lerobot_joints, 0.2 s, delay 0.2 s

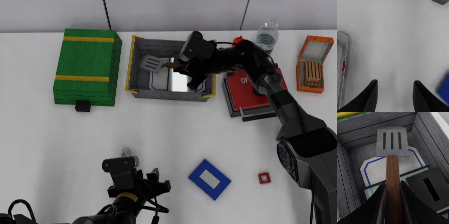R joints 18 143 -120 44 48 -73, 538 -16 96, 30 66 -69, 92 -40 1, 14. L joints -59 98 -28 -63 -30 2, 253 72 68, 67 -25 -71, 1 -94 34, 35. Camera 17 24 924, 43 0 -90, 0 -100 0
{"right_j1.pos": 18.0, "right_j2.pos": 143.3, "right_j3.pos": -120.1, "right_j4.pos": 44.4, "right_j5.pos": 47.8, "right_j6.pos": -72.8, "right_grip.pos": 14, "left_j1.pos": -59.2, "left_j2.pos": 97.9, "left_j3.pos": -28.0, "left_j4.pos": -63.4, "left_j5.pos": -29.6, "left_j6.pos": 2.3, "left_grip.pos": 35}

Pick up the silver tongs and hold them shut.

{"right_j1.pos": 17.7, "right_j2.pos": 143.6, "right_j3.pos": -120.7, "right_j4.pos": 44.6, "right_j5.pos": 48.6, "right_j6.pos": -72.7, "right_grip.pos": 0, "left_j1.pos": -62.2, "left_j2.pos": 94.0, "left_j3.pos": -21.8, "left_j4.pos": -75.6, "left_j5.pos": -33.7, "left_j6.pos": 19.4, "left_grip.pos": 37}
